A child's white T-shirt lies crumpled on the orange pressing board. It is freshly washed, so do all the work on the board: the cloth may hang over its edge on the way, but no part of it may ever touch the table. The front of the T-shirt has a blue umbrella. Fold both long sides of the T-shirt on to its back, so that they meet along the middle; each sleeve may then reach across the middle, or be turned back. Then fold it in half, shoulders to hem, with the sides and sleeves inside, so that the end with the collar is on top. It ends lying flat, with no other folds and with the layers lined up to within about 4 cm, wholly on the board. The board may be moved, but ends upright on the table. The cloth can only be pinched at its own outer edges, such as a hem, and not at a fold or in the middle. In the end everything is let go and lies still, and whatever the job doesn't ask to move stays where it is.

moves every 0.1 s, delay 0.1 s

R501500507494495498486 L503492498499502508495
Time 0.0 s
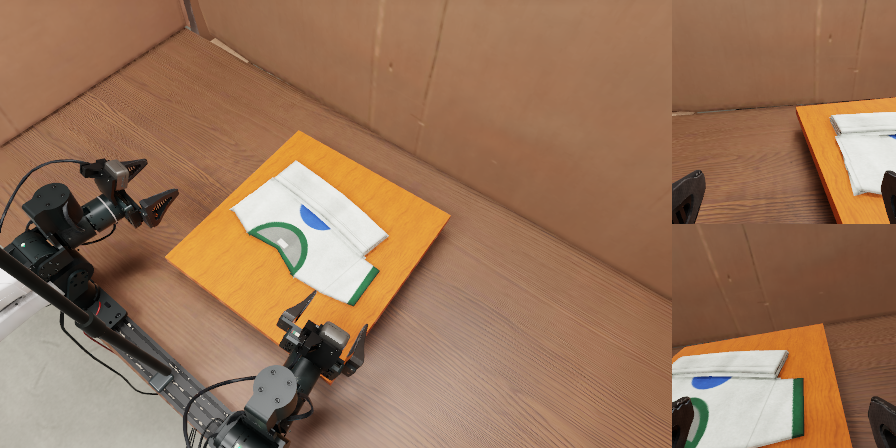C558 R502682323549506587584523451098 L415680391569506572572503431098

R502501513489489497486 L506484497498505515495
R503501524480480495470 L515464498500510525490
R499495533476470491476 L523446499503516530492
R496492541474463489471 L534447504504522534488
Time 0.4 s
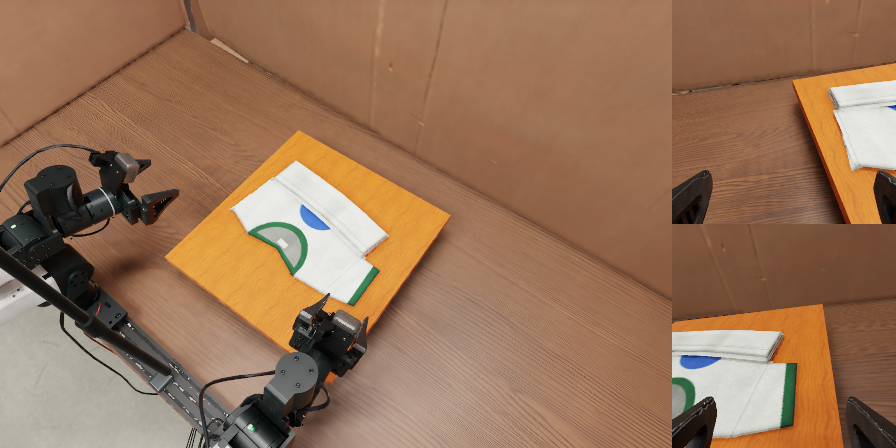C558 R506687328539526588589515456061 L417678391568533565566513426086

R495491543475460486482 L539451509505525534491
R496491543476459485485 L547461514505529533488
R500491543478460483493 L551467518505531531491
R503492544479460483500 L556479521504534528488
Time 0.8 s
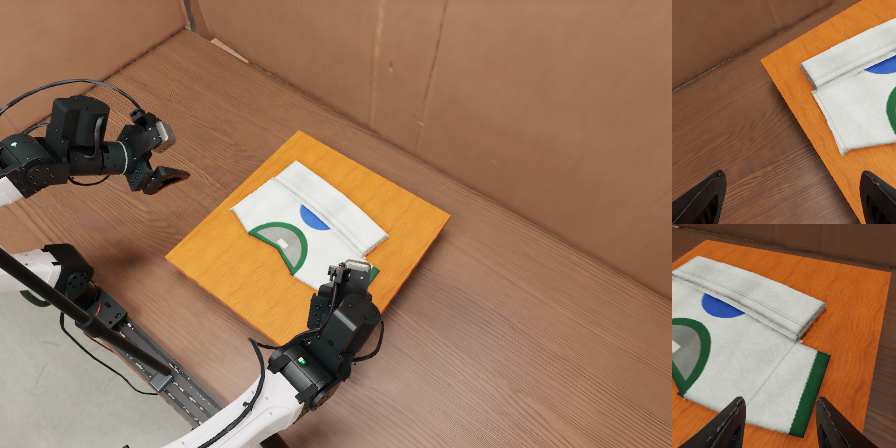C558 R506690340506558582599505490037 L430669396561565544535528410070

R504495545480460483500 L559489522503536527491
R506499546480460483500 L562500520501538524488
R508505545480461483500 L564510520499540521491
R511512544479462483500 L561525516497540519488
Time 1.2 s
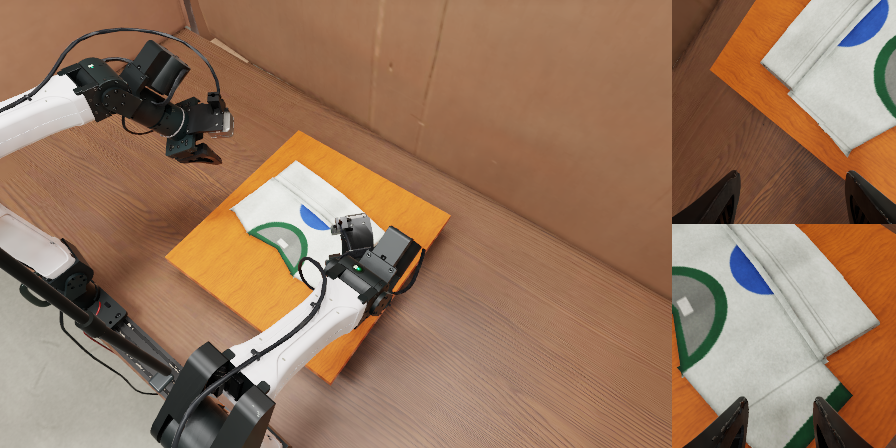C558 R506692353480580557596502529037 L448674403545588518492523403054

R513516543478462483500 L559534513495540517492
R513515536482468484500 L553542506494539514489
R512513528488474486500 L550548502492538511492
R509507516494484490500 L537540498493532507493
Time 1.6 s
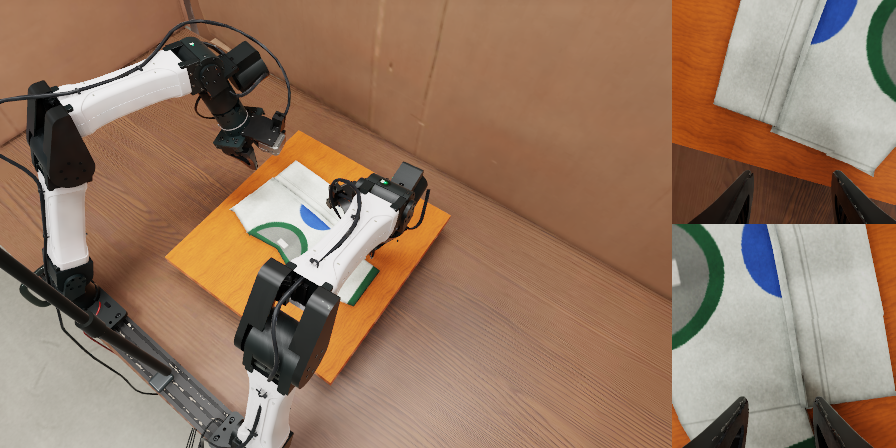C558 R509697364474593528581505559037 L463691407523597492454504412039

R508503509499491493500 L529532497494526502500
R504501505500495496500 L519512497498517498500
R502501504500497498500 L514499498500510495500
R501501504 L510493497500506495500
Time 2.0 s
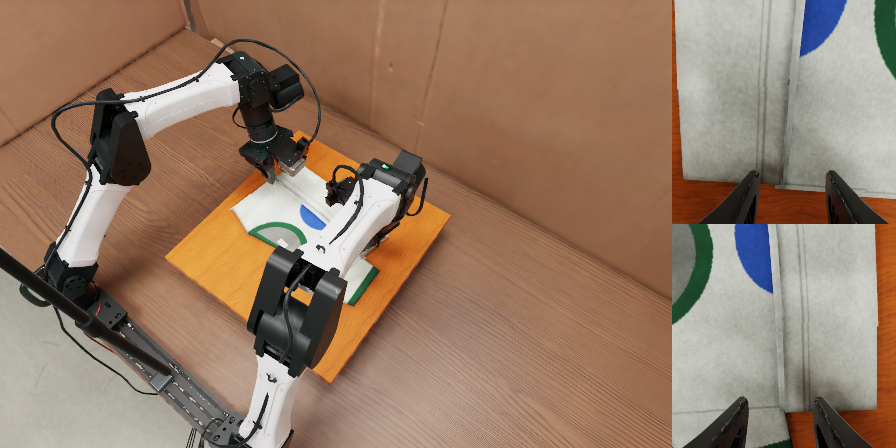C558 R510697366477594525577501564037 L468700407516597484438497422036

R500502504 L509494497499504496500
R500502503 L508494497499503496500
R499501502 L508495497499503496500
L506498496499503498500
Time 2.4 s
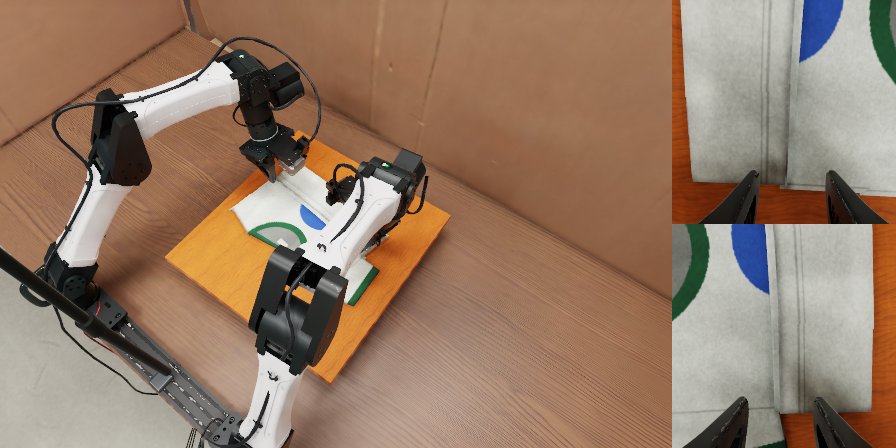C558 R511698366478594525576501565037 L469699406518597483436498423036

L504498497
L503500499
L501502500
L500502501
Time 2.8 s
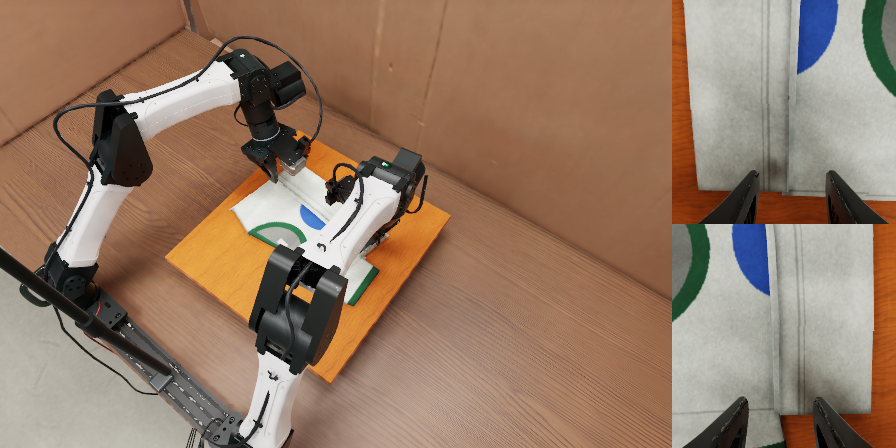C558 R510697367478594525576501565037 L470698406519597482435499424036

hold
hold
hold
hold
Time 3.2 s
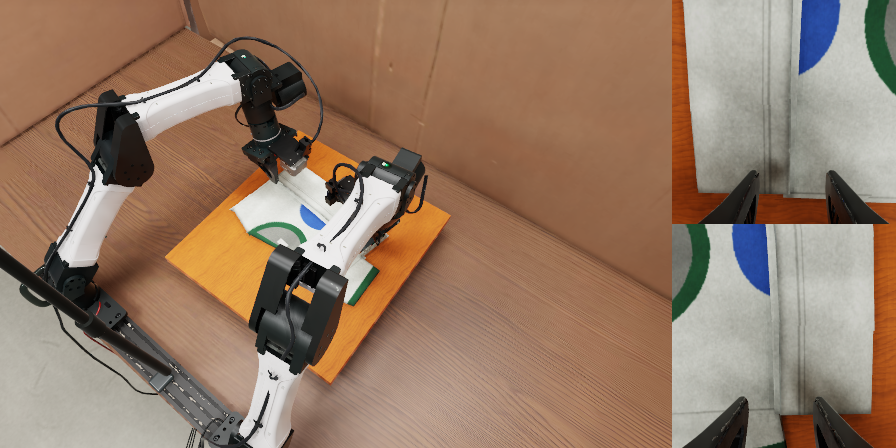C558 R510698367478594525576501565037 L471699406519597482434499424036

hold
R499512504 L499505504
R499523508 L499509507
R498522506 L499516504
R496518498497501501500 L502522501
R498516496 L498525498
R499517497 L495524497498499502500
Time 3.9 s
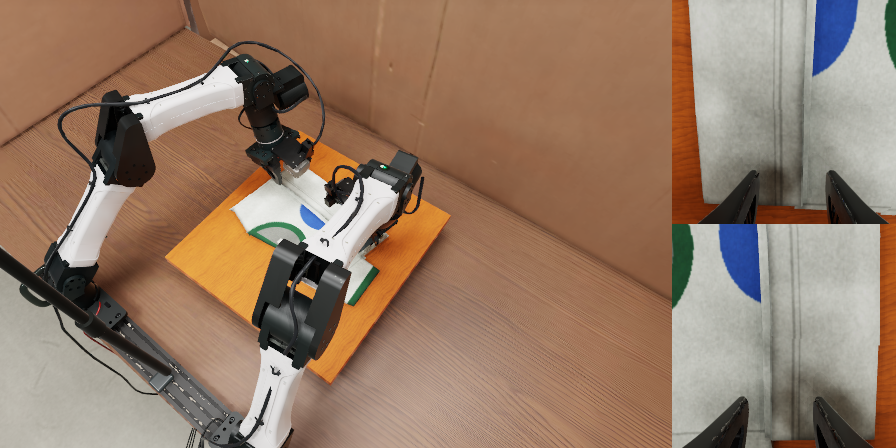C558 R510702369478594525575500566037 L472703407520596483434501425036

R499518495 L494519498
R498516495 L494514498
R498513495 L494511498
R498511496 L494511497
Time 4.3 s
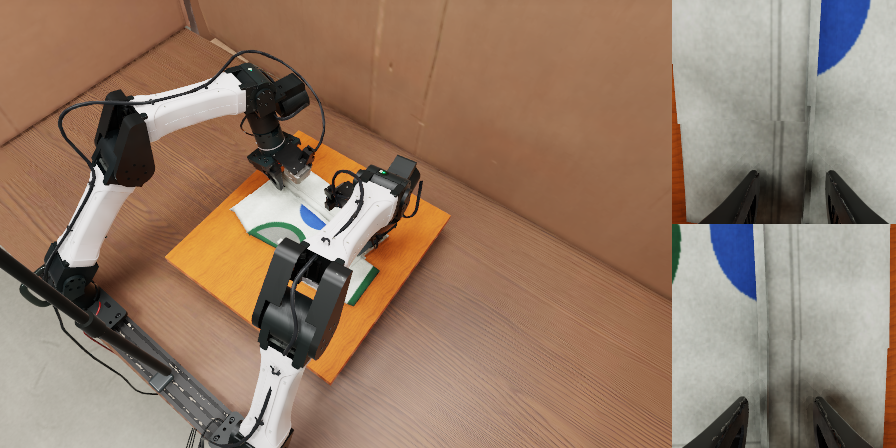C558 R510705369478594525575499566037 L472706407521596483434501425036

R498510496 L494511497498499503500
R498509496 L494511497498499503500
R498509496 L494511498499499503500
R498509496 L493511498499499503500
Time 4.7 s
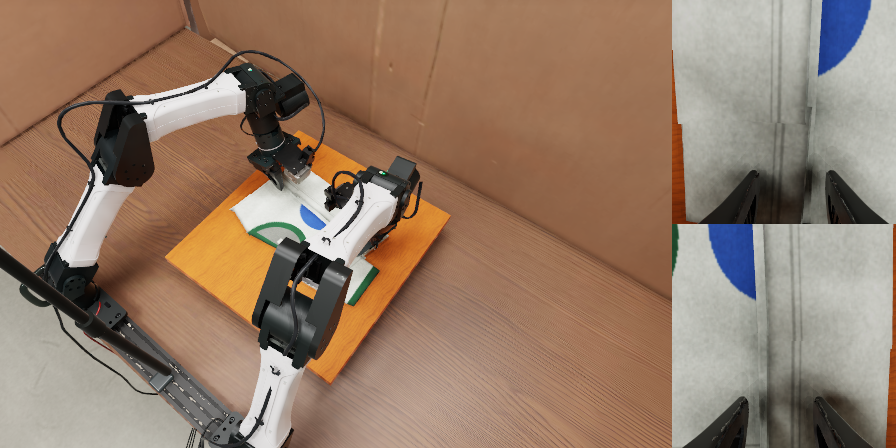C558 R510706369478594525575500566037 L472706407521596483434501425036

R499507496 L493511498498499503500
R499506496 L493511498498499503500
R499505496 L494511497498499503500
R499505496 L494511497498499503500
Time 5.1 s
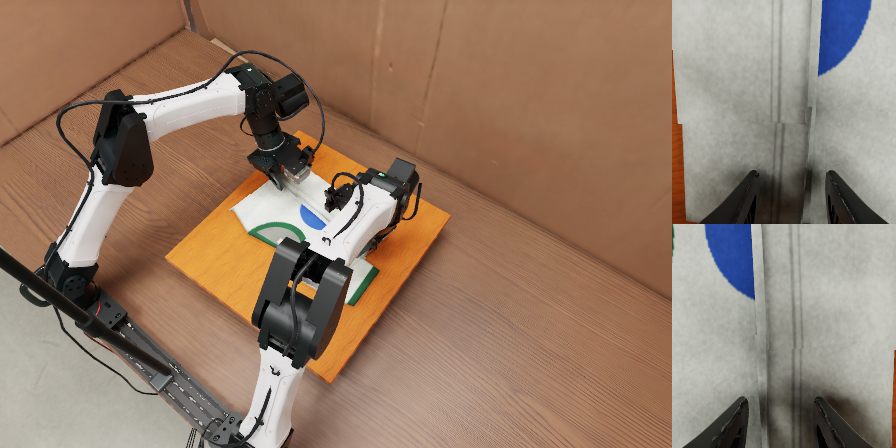C558 R510707369478594526576500565037 L472706407521596483434502425036

R499505496498500501463 L494510497498499503464
R499504496498500501463 L494510497498499503464
R497505495497500502487 L493511497498499504487
R499504497499500501490 L493510498499499504489
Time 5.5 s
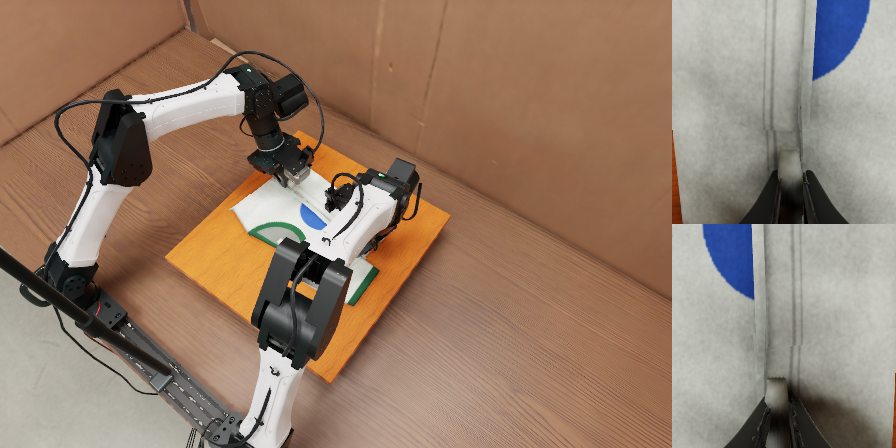C558 R510707369479594526576499565012 L473706407522596483434502425011

R499504498499500501490 L494510498499499504489
R499504498499500501490 L493510499499499504489
R499503498 L493509499499499504490
R499503498 L493509499499499504490
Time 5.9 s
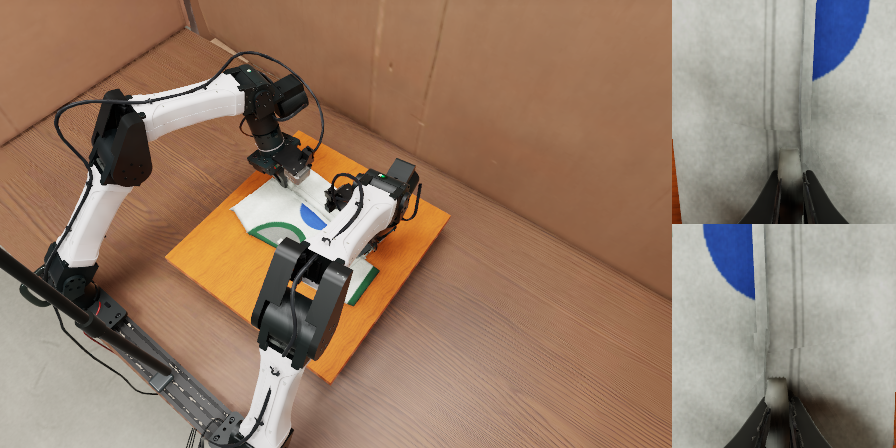C558 R510707369479594526576499565012 L473706406522596483434502425011

R499503498 L494509499499499504490
R499503498 L494509499499500504490
R500503498 L494509499499499504490
R500503498 L494509499499499504490
R500503498 L494509499499499504490
R500503498 L493509499499499504490
R500503498 L493509499499499504490
R500503498 L493509499499499504490
R500503498 L494509499499499504490
R502490499504499495490 L495496499505499499490
R504477500509497489490 L496484499511498494490
R508453501517495480490 L496459499520497487490
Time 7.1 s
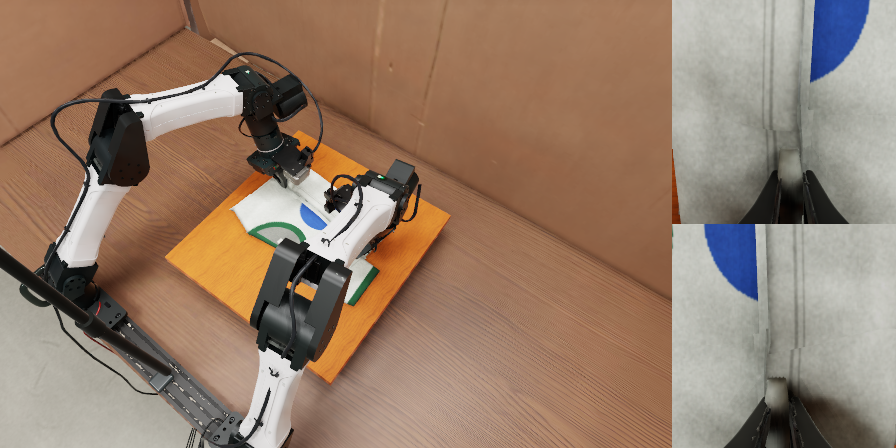C558 R510707368479594528576497565012 L473706406526595486435506425011

R513429506525492472490 L498435499527495481490
R517407510530490469490 L501412499531495478490
R517395511531489469490 L503399500531495477490
R516397508528489473490 L502401500527494479490
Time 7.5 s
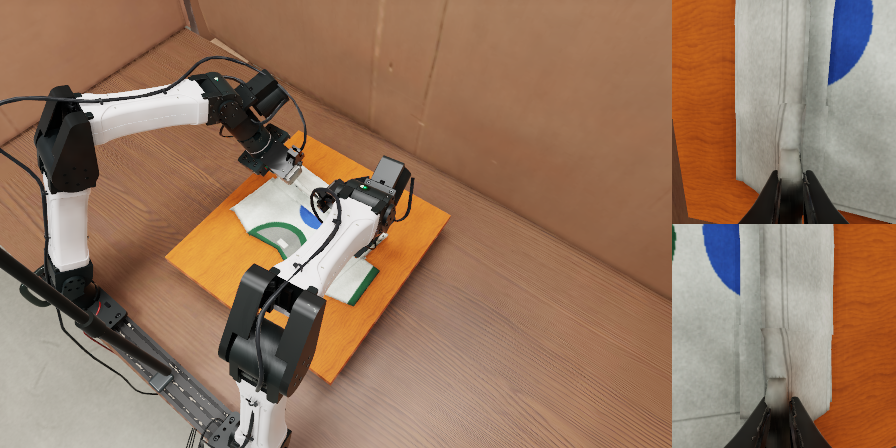C558 R513689370500587549566463565012 L474688405546588512441541430011

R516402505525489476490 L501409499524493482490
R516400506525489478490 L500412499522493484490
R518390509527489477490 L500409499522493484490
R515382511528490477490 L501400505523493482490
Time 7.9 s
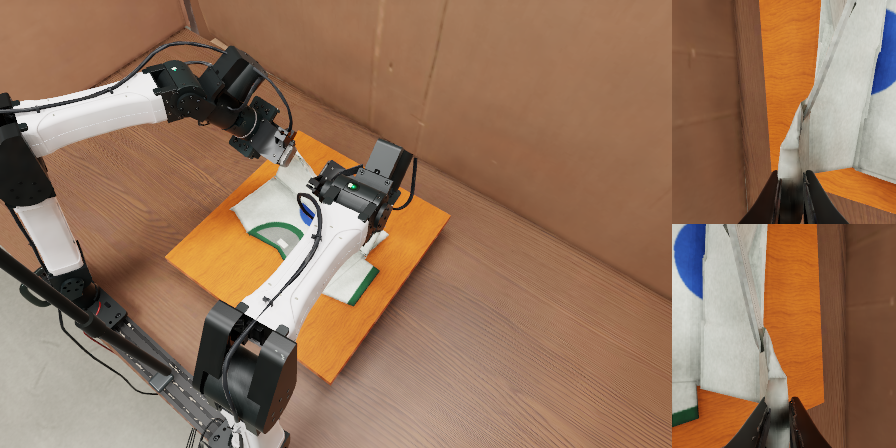C558 R517670371509577563552442563012 L476668403556577530449561439011

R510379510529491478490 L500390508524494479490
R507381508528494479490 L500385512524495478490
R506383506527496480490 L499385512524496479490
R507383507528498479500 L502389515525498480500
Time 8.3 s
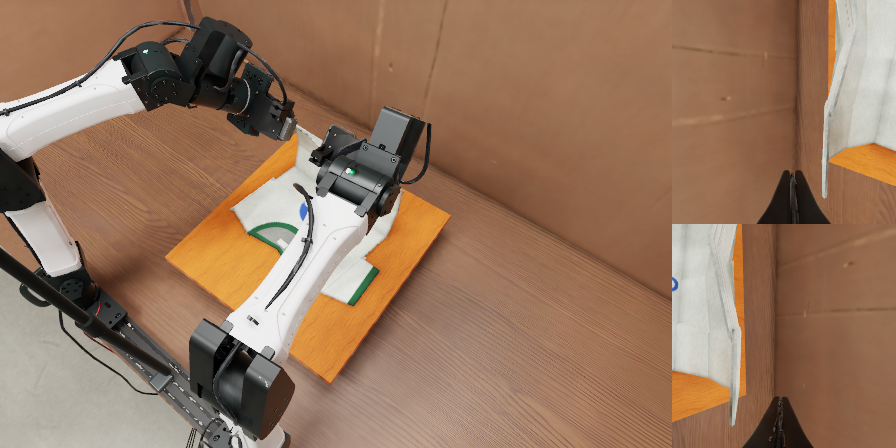C558 R521643377517560579537422551000 L479643407567559545463579452000

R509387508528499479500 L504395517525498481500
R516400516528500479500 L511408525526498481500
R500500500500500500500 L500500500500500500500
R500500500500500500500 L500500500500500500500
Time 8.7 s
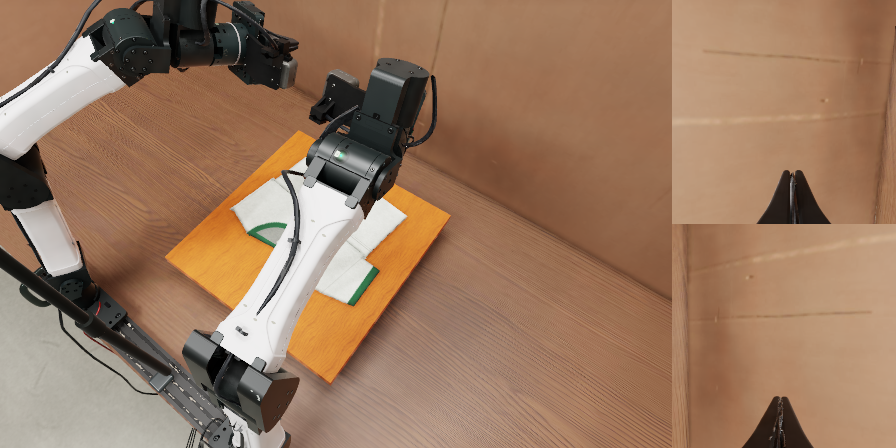C558 R524621383523538589525409533000 L484619411576536554477593470000

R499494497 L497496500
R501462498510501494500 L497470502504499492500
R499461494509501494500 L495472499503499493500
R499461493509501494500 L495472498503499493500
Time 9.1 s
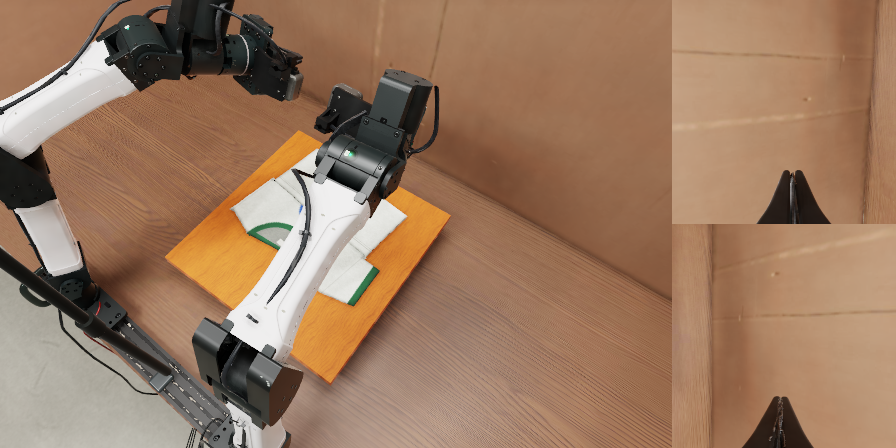C558 R525630383521546586529413539000 L485626411574542553473590466000

R499461493509501494500 L495472498503499493500
R496474491503501499514 L493486498497500498514
R494492488496502504511 L491503498491501504511
R491523486485504512524 L490534498481503513525
R490546488478506517517 L492558501474503520517
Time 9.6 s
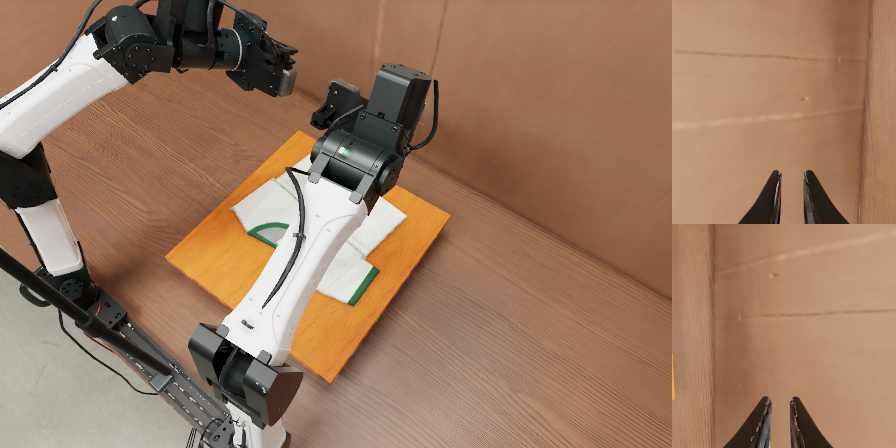C558 R523629379520552583534417544020 L481627410571551548466585460020

R491560493475506519516 L495570501472504521516
R491563495476506518508 L498568499472504518508
R492562495477506517500 L498565497474504516500
R491560494479505516500 L498563497475503514500
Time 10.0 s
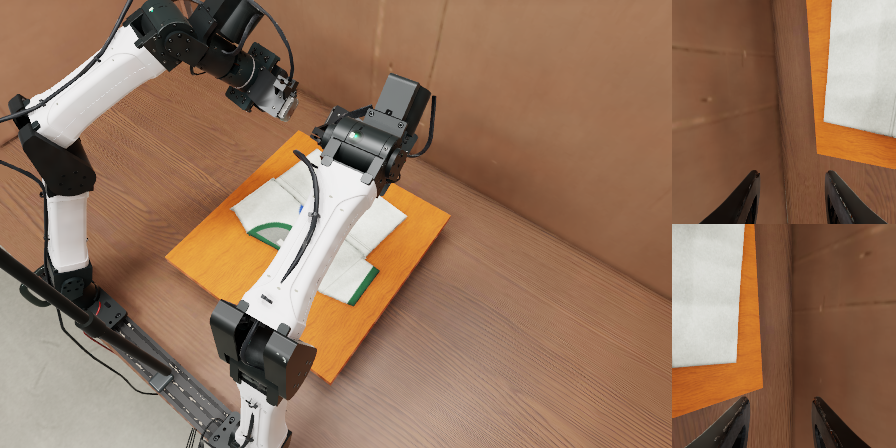C558 R519653375509580560553445565036 L478653410552581525444555438035

R492560495480505516500 L497565496476503514500
R491562494480505516500 L496567496476503515500
R490568494479505516500 L497568497478504515500
R489571494479504516500 L498568498479504514500
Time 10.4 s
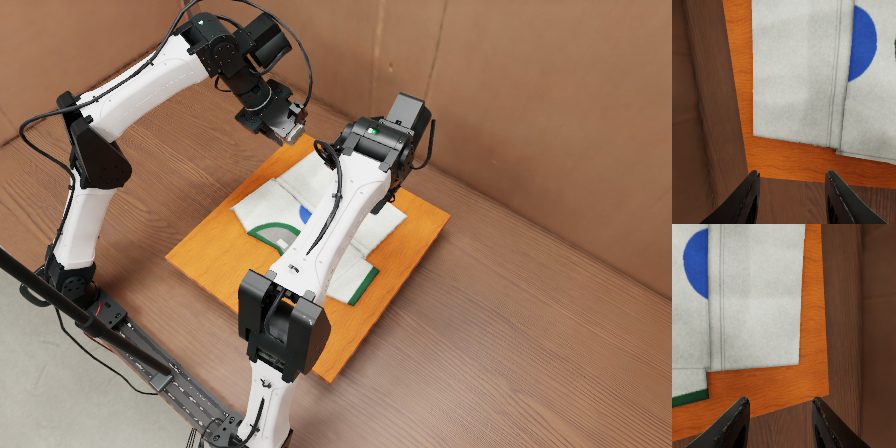C558 R518673373498592540564470571036 L475677409534594501434524428035

R489560494483503514500 L499554498483504510500
R490547495487502511500 L499540499487504506500
R491525496493501508500 L500517500493503502500
R492511497497500505500 L500503500497502499500
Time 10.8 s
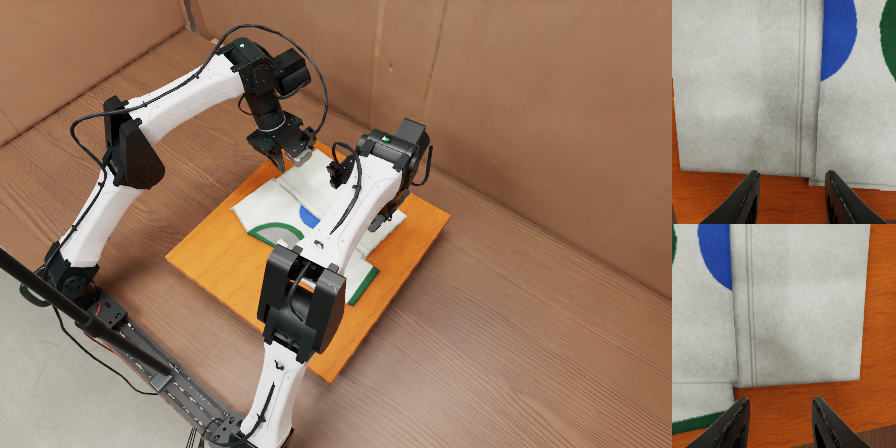C558 R517689372490596526568488572036 L474694408522596485431504428035

R492505498498500504500 L501497500499502498500
R492504497498499504500 L500497499
R493504498499499504500 L500497500
R493503499499499504500 L500498500
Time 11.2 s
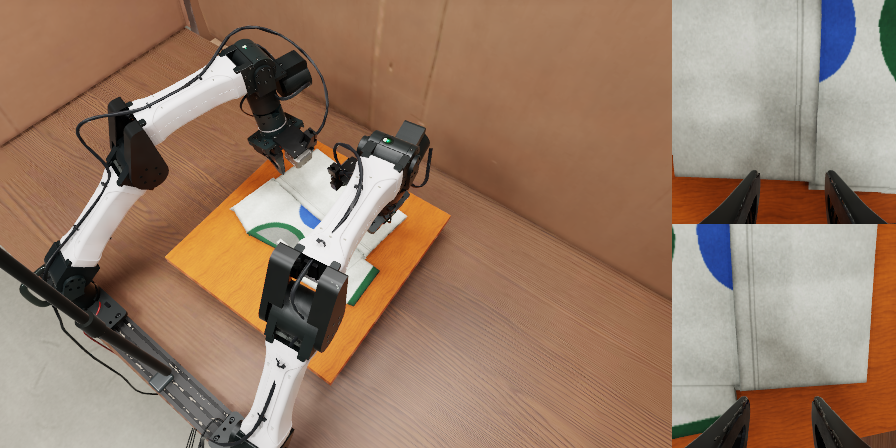C558 R517689372489596525569489572036 L475694408522596485430505428035

R494504499499499503500 L500498500
R495503499
R497503500
R498502500
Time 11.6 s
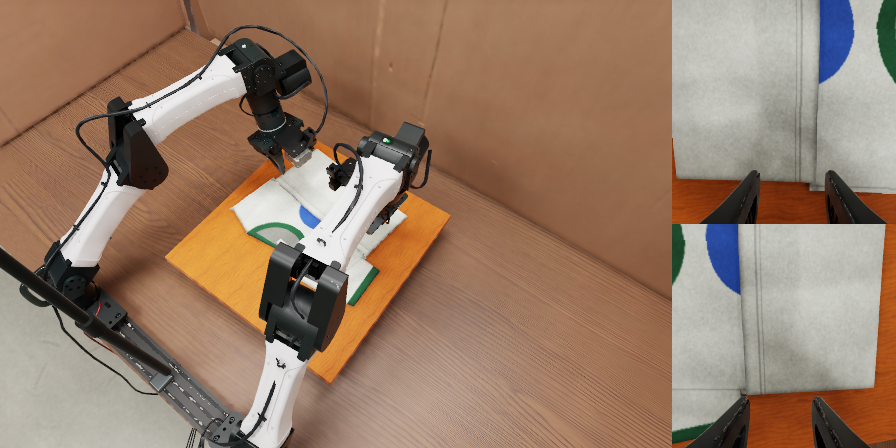C558 R515690372487596525569491572036 L475694408523596484430505429035

hold
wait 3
R498505497499500501500 L497503499499500501500
R497509495497500501500 L495506499499500502500
R494515491495500502500 L490512497498500504500
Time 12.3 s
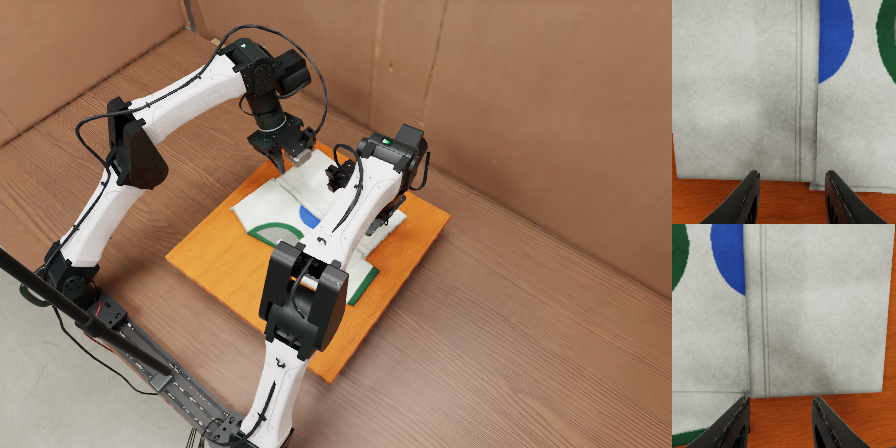C558 R514692371485596522569495572036 L475694408523596484430505429035

R493518491495500503500 L487518494497500505500
R494517491496500502500 L487513494498500504500
R497511495498500501500 L489502495500500502500
R499503499 L493492498
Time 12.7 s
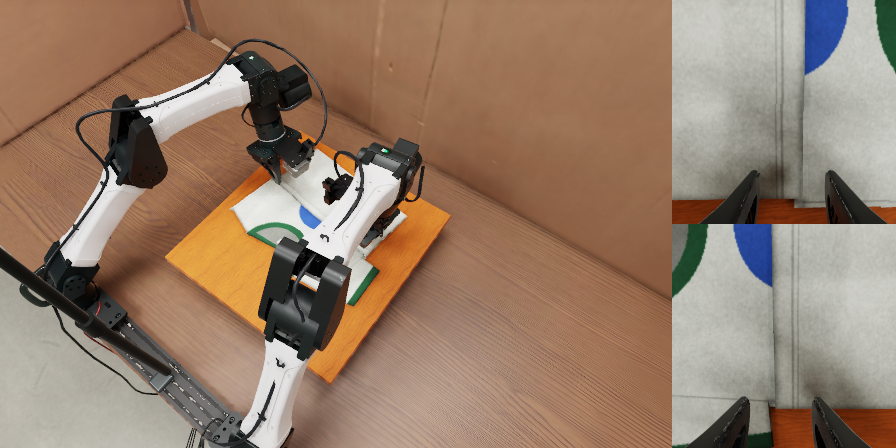C558 R511699367480597514568503573036 L471702407516596478430496429035

R501498502 L496488499
R502497503 L496489500
R502497503 L496491500
R502497503 L496491499
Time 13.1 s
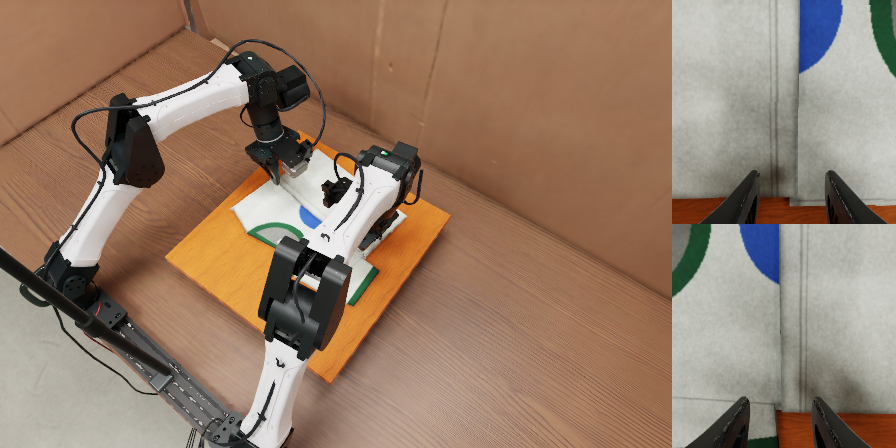C558 R511699366480597514568503573036 L471702407517596479430496429035

R502497503 L497491500
R501496502 L498491500
R501496502 L499495500
R501496501
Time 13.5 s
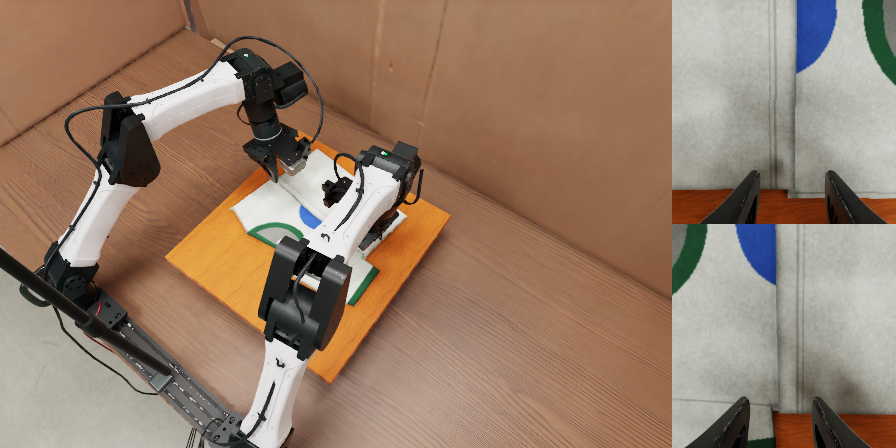C558 R511700367481597515568503573036 L471699406519596480430499429035

R501497501 L499502500
R501497501 L499502500
R500497500
R500497500
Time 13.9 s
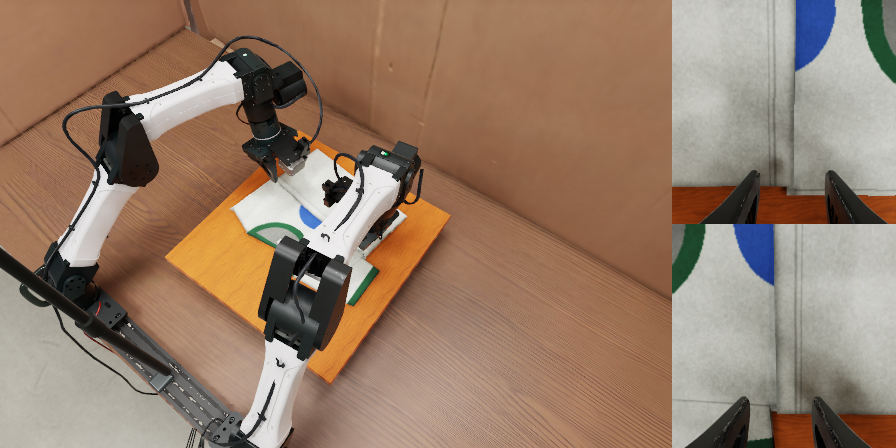C558 R512700367481597515568502573036 L470699406518596481430498429035

R500497500
R500497500
R500497500
R500497500
R500497500
R499509503 L502512498
R497521505 L504524496
R496526502 L501527495
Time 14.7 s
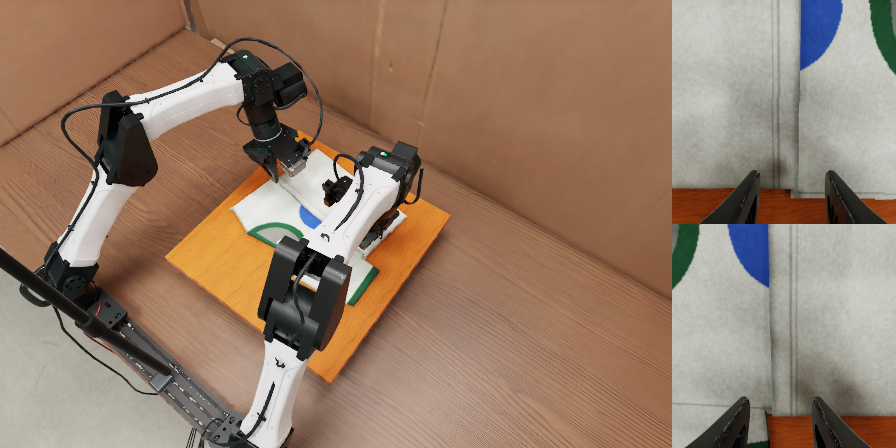C558 R512702369482597517568499573036 L471703407519596482430501429035

R497524498 L499523496498500502500
R499517497 L500513497
R500514497 L500509497
R500511498 L500507497
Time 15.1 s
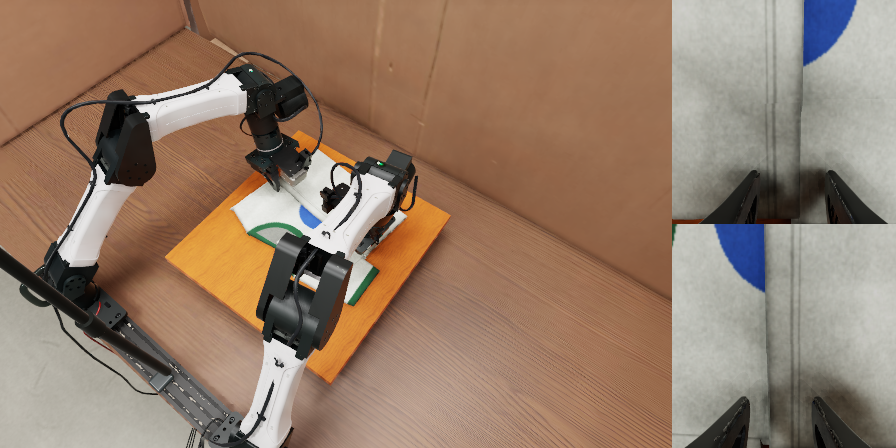C558 R511707369482597517568500573036 L471708407518596481430500429035

R500509498 L500507497
R500508498 L500507497
R500507498 L500507497
R500506499 L500507497
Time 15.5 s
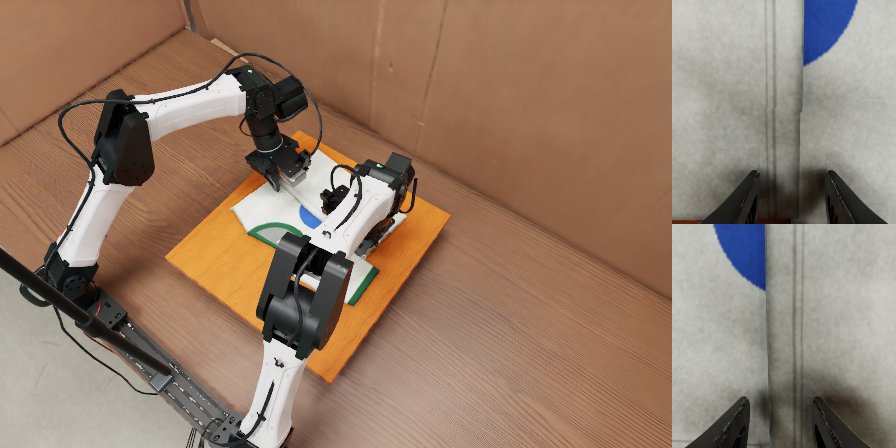C558 R511708369482597517568500573036 L471708407519596482430500429035

R501506499 L500507497
R501506499 L500507497
R501506499 L500507497
R501506499 L500506497
R501506499 L500506498
R500506499498500501465 L500506498499500502464
R500505499499500501465 L500506497499500502464
R501504499499500501488 L500506499499500501487
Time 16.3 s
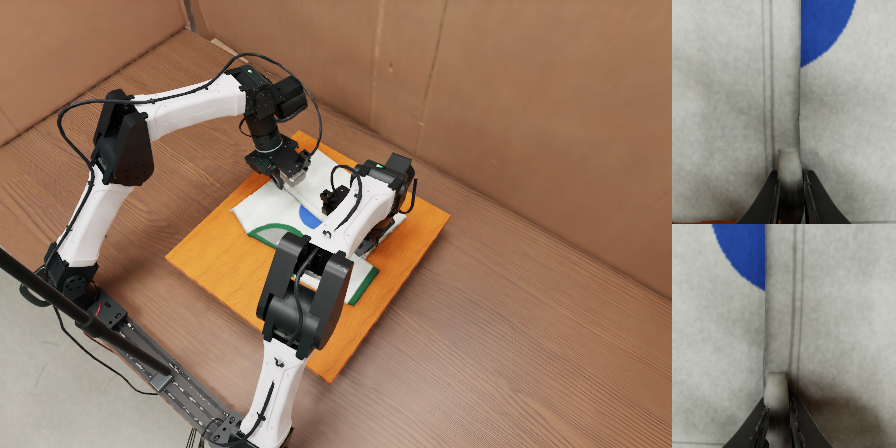C558 R511708369481597516568501573012 L471708406518596481430500429011

R501503499499500500490 L500505501499499501489
R501502499499500500490 L499505501499499501489
R501502499499500500490 L499505501499499501489
R501502499 L499505501
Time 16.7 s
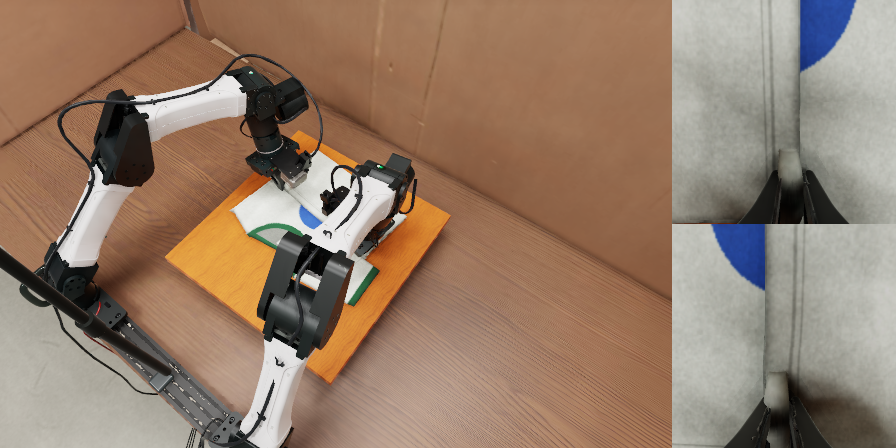C558 R511708369481597516568501573012 L471708406519596481430500429011

R501502499 L499505501
L499505501
L499504501
L500504500
L500504500
L500504500
L500504500
L500504500
L500504500
L500504500
L500504500
R501493501503499497490 L500496500503500498490
R503486502507499494490 L501489500507499494490
R506472503513498488490 L502475501512498489490
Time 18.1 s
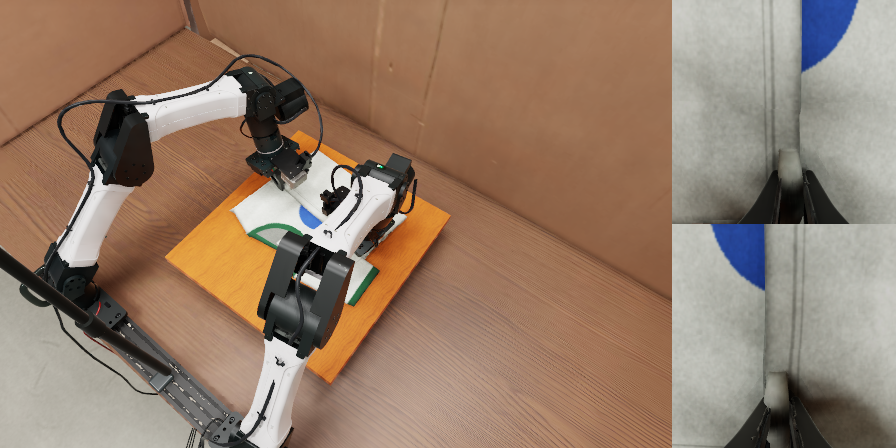C558 R511709369482597517568500573012 L471708406521596483430503428011

R507457504518497483490 L501461501517497485490
R506443501520496481490 L499447498519496484490
R506431504523496480490 L500432498522496483490
R505427505523495481490 L503422500522496481490
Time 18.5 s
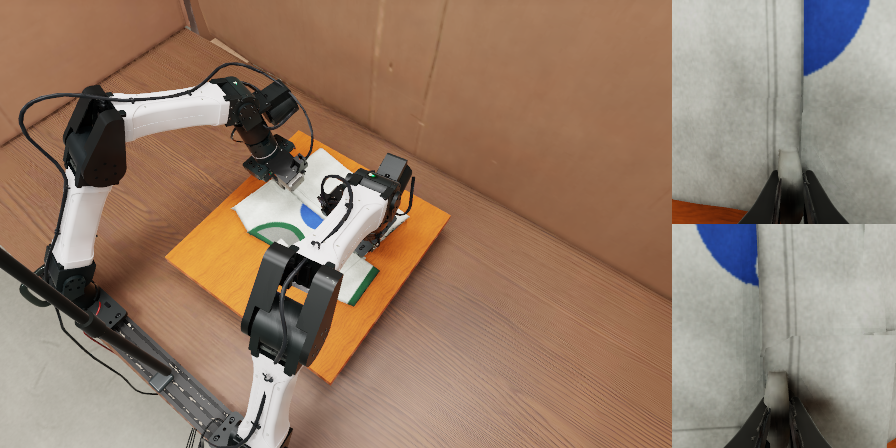C558 R515700370498594533565476572012 L472704406534594498434523428011

R503430503521495483490 L503420501522495481490
R503432502519495485490 L501421500520495483490
R503431501518495485490 L500422499519495485490
R504427502518496486490 L501420499518495485490
